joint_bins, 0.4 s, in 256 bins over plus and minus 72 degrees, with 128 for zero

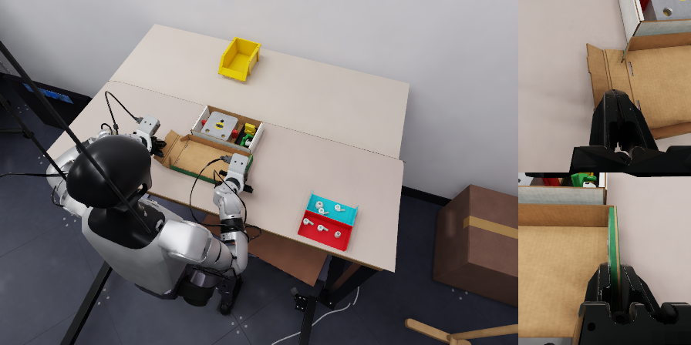R joints -17 -22 17 -21 51 49 -44, 324 -110 19, 78 2 -63, 3 -100 0, 9. L joints -28 62 -17 -19 -104 51 46, 308 168 60, 65 -14 -74, -12 -99 8, 0. Camera -145 -360 937, 46 19 -86, 38 -92 0

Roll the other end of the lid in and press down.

128 128 128 128 128 128 128 0 138 128 137 169 141 132 71 0
